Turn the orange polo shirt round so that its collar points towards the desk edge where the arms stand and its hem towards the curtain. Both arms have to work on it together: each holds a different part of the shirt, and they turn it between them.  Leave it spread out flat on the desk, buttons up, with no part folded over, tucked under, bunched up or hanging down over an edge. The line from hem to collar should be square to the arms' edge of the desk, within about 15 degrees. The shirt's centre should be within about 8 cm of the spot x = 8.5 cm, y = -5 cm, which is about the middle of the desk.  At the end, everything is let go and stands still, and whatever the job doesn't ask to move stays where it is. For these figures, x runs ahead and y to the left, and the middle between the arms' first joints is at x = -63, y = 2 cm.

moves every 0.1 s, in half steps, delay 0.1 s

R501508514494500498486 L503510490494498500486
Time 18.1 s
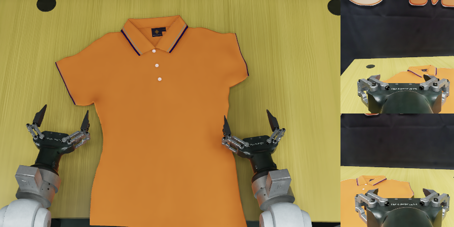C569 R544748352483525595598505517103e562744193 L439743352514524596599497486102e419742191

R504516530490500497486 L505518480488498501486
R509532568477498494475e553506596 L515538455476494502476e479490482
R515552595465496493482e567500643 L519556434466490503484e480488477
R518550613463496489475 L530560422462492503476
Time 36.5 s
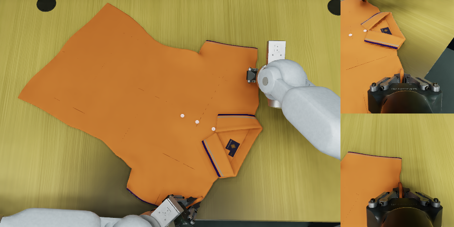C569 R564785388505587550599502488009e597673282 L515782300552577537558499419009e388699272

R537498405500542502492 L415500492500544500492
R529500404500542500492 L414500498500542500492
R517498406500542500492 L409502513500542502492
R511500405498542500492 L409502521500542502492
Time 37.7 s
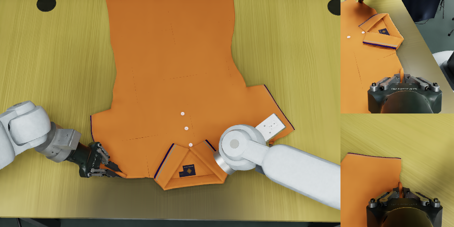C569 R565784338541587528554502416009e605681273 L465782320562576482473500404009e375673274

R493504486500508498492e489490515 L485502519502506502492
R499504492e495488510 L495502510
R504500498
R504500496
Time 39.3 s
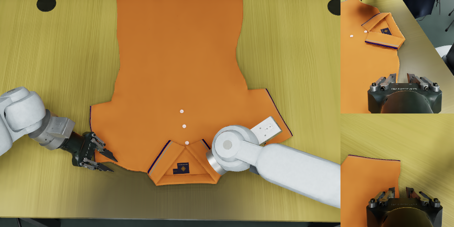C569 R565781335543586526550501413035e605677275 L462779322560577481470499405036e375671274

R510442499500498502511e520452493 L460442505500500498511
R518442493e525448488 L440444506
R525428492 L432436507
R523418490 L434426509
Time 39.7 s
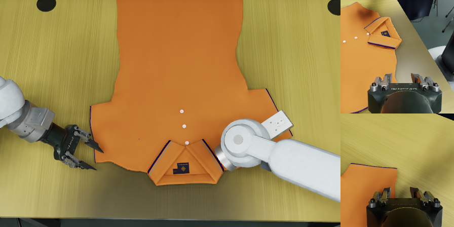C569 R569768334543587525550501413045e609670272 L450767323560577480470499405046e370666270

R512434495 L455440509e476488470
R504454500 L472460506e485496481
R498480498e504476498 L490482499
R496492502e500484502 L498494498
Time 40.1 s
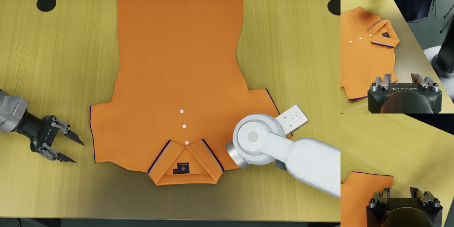C569 R572759333542587526550501413045e613664269 L443758325561577481470500404047e367664265

L504498498
R496500502 L504498498
R496500502 L504498496
R496498500 L504498496
R496498500 L504498498
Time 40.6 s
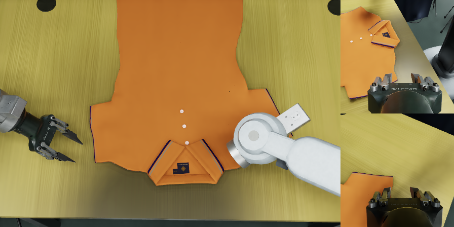C569 R572759333542587526550501414045e613663269 L443758325561577481470500404047e366664265

hold
hold
hold
hold
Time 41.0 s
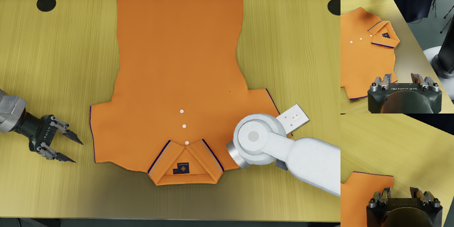C569 R571758333542587526550501414045e613663269 L443758325561577481470500404047e366664265

hold
hold
hold
hold
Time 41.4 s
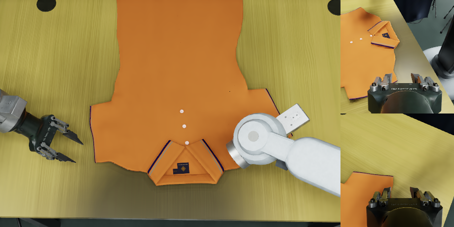C569 R571758333542587526550501414045e613663269 L443758325561577481470500405047e366664265

hold
hold
hold
hold
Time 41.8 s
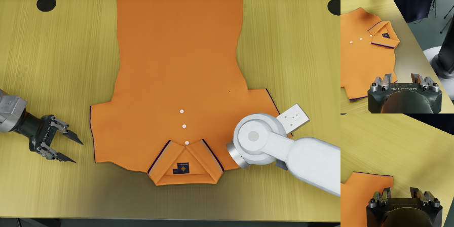C569 R571758333542587526550501414045e613663269 L443758325561577481470500405047e366664265

done
